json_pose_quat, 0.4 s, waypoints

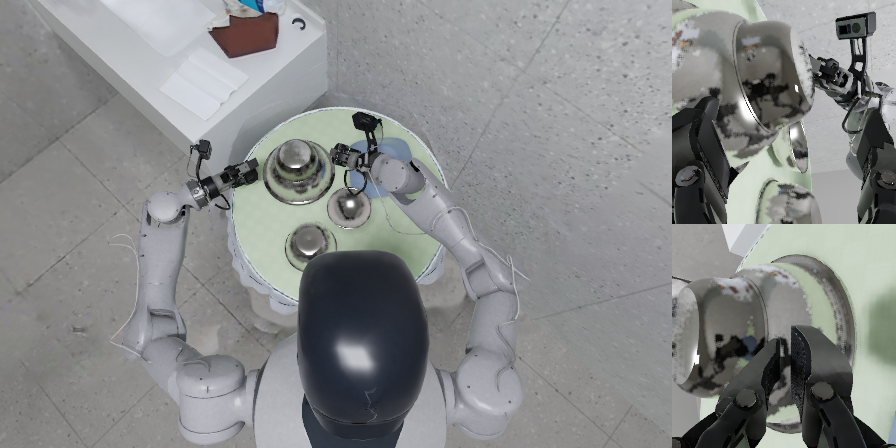R 612 32 83, 54 69 -47, 24 -67 -71, 6. L 557 238 113, 52 -85 -7, -22 -22 95, 82. Camera 43 14 1142, 32 1 -95, 0 -100 -1
{"right": {"position": [0.612, 0.032, 0.083], "rotation": [0.409, -0.857, 0.010, -0.313], "gripper": 0.006}, "left": {"position": [0.557, 0.238, 0.113], "rotation": [0.619, 0.728, 0.087, 0.282], "gripper": 0.082}}

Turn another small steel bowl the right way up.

{"right": {"position": [0.615, 0.035, 0.079], "rotation": [0.423, -0.853, 0.033, -0.303], "gripper": 0.000}, "left": {"position": [0.562, 0.233, 0.109], "rotation": [0.630, 0.720, 0.097, 0.273], "gripper": 0.081}}
